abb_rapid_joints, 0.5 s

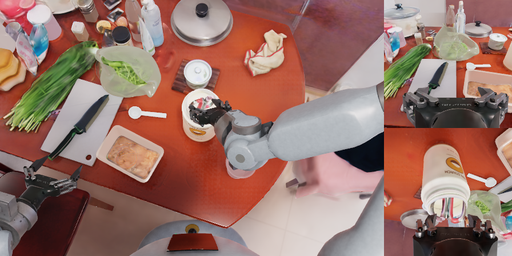R joints -130 -65 69 129 -44 -25 -42, 457 -37 222, 65 30 -70, -29 95 13, 66. L joints 128 -69 -75 -133 -28 29 32, 308 354 185, 79 -23 -57, -29 -96 -2, 102. Camera 96 0 1020, 34 -1 -94, -2 -100 0
T_ROB_R: MoveAbsJ [-130.4,-64.7,69.1,128.9,-43.5,-24.8,-42.2], vmax, fine, tool0;
T_ROB_R: g_MoveTo 66.1;
T_ROB_L: MoveAbsJ [127.7,-69.5,-74.7,-132.8,-27.8,28.5,32.5], vmax, fine, tool0;
T_ROB_L: g_MoveTo 101.8;

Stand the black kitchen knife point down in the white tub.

T_ROB_R: MoveAbsJ [-126.1,-54.3,71.6,136.8,-41.4,-23.0,-44.1], vmax, fine, tool0;
T_ROB_R: g_MoveTo 67.3;
T_ROB_L: MoveAbsJ [123.2,-55.7,-73.1,-111.7,-30.4,15.6,42.4], vmax, fine, tool0;
T_ROB_L: g_MoveTo 69.0;
